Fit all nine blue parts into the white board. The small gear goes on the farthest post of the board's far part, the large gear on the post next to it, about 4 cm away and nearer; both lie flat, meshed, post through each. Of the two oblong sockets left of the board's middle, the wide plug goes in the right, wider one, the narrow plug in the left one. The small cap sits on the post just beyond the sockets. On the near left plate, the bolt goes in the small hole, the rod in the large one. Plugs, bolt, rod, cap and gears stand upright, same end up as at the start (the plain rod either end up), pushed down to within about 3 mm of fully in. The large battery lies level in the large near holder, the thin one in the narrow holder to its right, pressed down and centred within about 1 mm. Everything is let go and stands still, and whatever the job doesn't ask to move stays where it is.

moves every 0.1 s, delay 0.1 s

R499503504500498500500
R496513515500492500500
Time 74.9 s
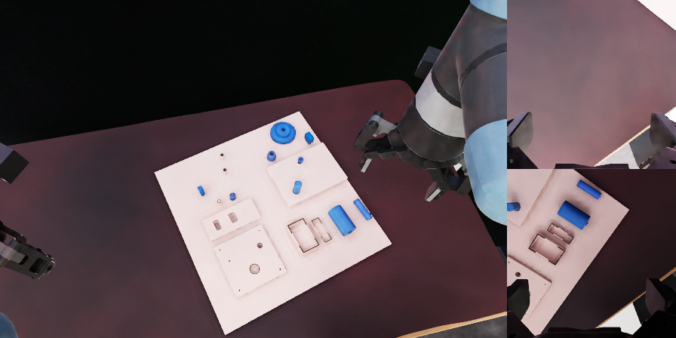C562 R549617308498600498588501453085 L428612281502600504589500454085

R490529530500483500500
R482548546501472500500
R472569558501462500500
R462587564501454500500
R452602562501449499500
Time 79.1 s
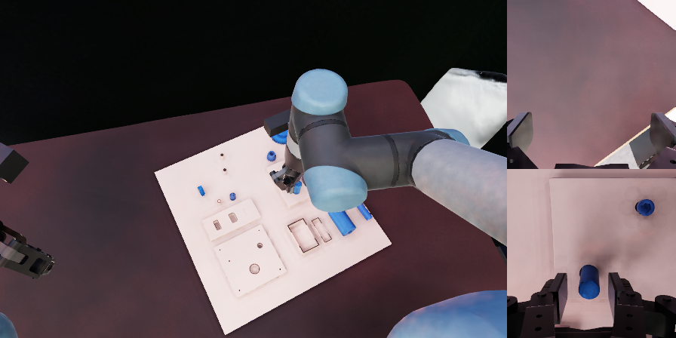C562 R522677336500600499589500546032 L428612281502600504589500454085

R501506500
R501505500
R501504501
R501503501
R501502501
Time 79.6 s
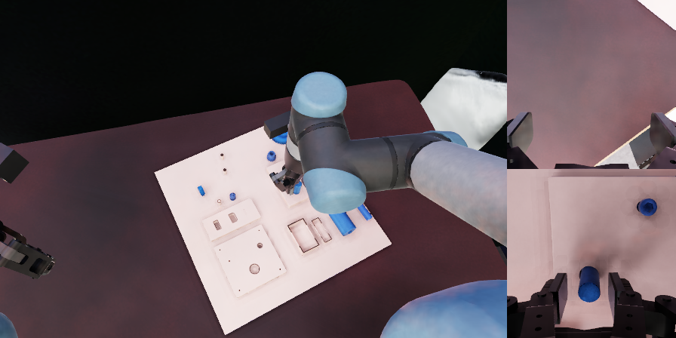C562 R522678336500600499589500546032 L428612281502600504589500454085

R501502501
hold
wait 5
R500499500500500500468
R500499500500500500468
R500499500500500500468
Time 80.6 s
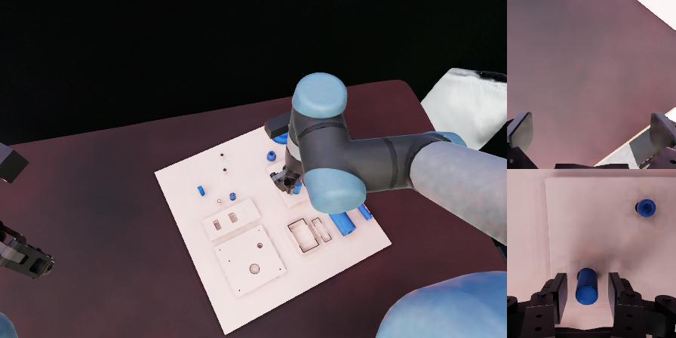C562 R523679336500600499589500546031 L428612281502600504589500454085

hold
R500500500500500500484
R500500500500500500485
R500500500500500500485
R500493500500500500485
R500487500
R500482500
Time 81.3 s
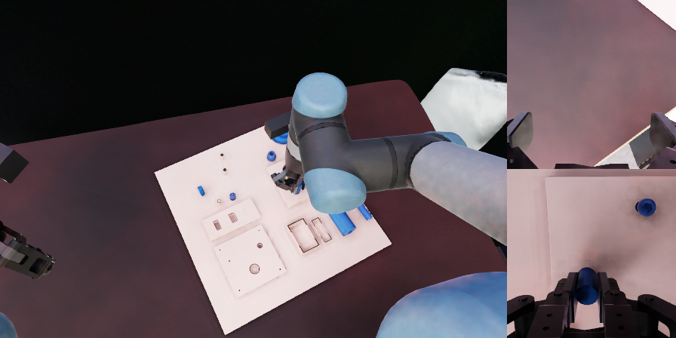C562 R523678336500600499589501546015 L428612281502600504589500454085

R500480500
R500484501
R500488501
R500492502
R500495502
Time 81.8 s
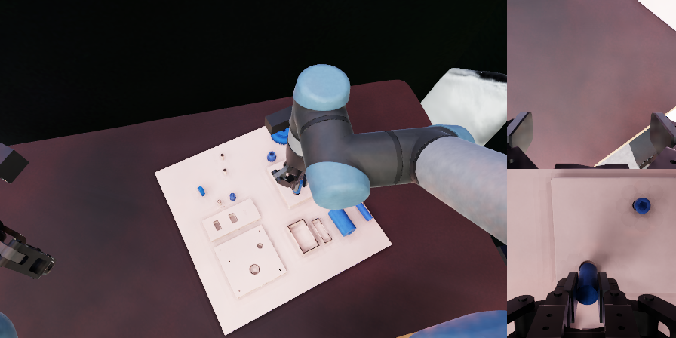C562 R523674335500600499589501546015 L428612281502600504589500454085

R500497502
R500497502
R500498502
R500498502
R500499501
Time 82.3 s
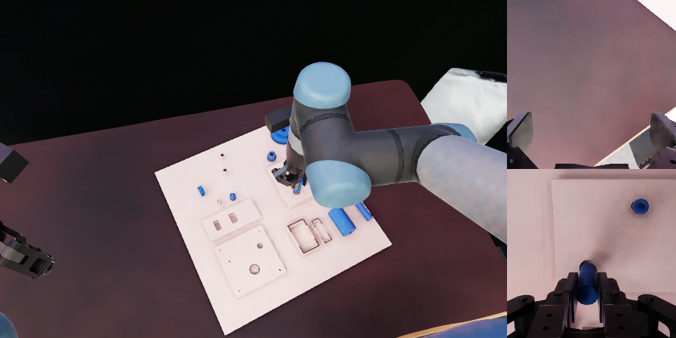C562 R523673336500600499589501546015 L428612281502600504589500454085

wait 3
R490501488
R467501458
R443502418
R428505381
R440505395
